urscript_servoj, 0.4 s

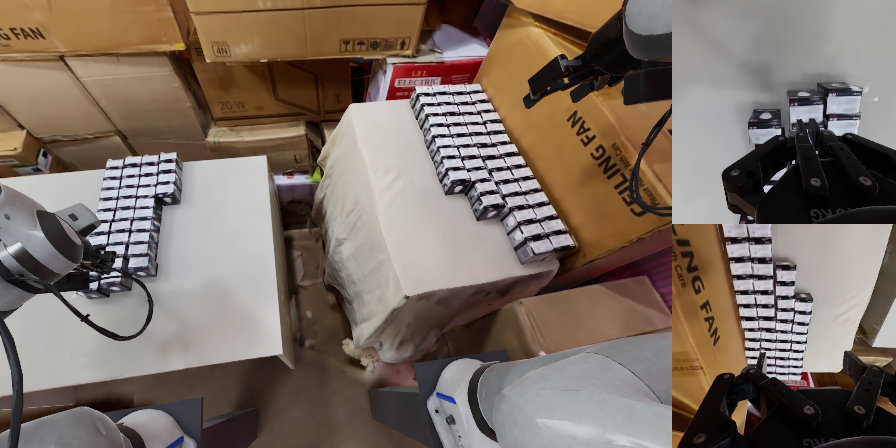R joints 8 -29 -26 -142 -10 129 -14, 441 -447 532, 24 2 -97, -7 100 0, 88. L joints 20 36 1 -142 -18 178 41, 394 478 107, 0 0 -100, 4 100 0, 9. Camera 65 4 914, 43 -13 -89, -15 -99 7
servoj([0.1475, -0.5069, -0.4582, -2.4820, -0.1714, 2.2452, -0.2471]) # right
rq_move(0) # right
servoj([0.3406, 0.6313, 0.0137, -2.4851, -0.3145, 3.1071, 0.7219]) # left
rq_move(228) # left

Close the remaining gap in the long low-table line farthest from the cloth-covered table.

servoj([0.4423, 0.7315, 0.0338, -2.3304, -0.2710, 3.0506, 0.7847]) # left
rq_move(225) # left
